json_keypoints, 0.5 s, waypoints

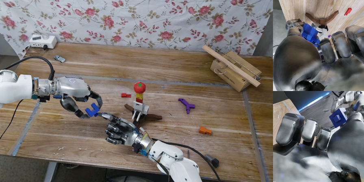R 423 118 203, 24 74 62, -46 -48 75, 57, tips 25 -126 249, 25 -194 248, 29 -143 144, 51 -138 138, 63 -148 117. L 433 153 218, -18 -30 -94, 78 -63 5, 37, tips -45 147 230, -45 196 230, -14 157 133, 6 159 130, 23 168 117. Camera 36 -36 891, 60 4 -80, 6 -100 0
{"right": {"points": [394.3, 28.6, 127.7, 440.3, 136.3, 174.0, 405.2, 99.5, 231.3], "thumb": [25.4, -125.8, 249.1], "index": [25.5, -194.5, 248.5], "middle": [28.6, -142.8, 144.4], "ring": [50.8, -138.5, 137.7], "little": [63.1, -148.3, 117.0]}, "left": {"points": [454.4, 188.7, 330.6, 455.1, 134.7, 219.6, 410.4, 170.7, 216.7], "thumb": [-45.0, 146.6, 230.3], "index": [-44.6, 195.8, 230.4], "middle": [-14.1, 157.2, 132.9], "ring": [5.7, 159.4, 129.9], "little": [23.5, 168.4, 117.1]}}

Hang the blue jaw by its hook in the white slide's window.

{"right": {"points": [392.8, 51.2, 136.2, 439.2, 159.3, 182.1, 403.2, 121.3, 240.6], "thumb": [25.4, -125.9, 249.1], "index": [25.5, -194.3, 248.5]}, "left": {"points": [454.2, 188.6, 330.8, 440.4, 146.4, 218.9, 424.9, 159.0, 217.8], "middle": [-14.1, 157.3, 132.8], "ring": [5.7, 159.3, 130.0]}}
